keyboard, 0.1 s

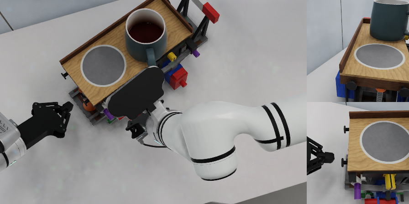R -27 775 212, -30 88 36, 77 0 64, 16. L -180 811 241, 58 50 65, 75 -1 -66, 0. Camera 922, 0 96 30, 100 0 0

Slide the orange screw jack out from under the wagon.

R> d21 f9 w9 i5 j4 x1
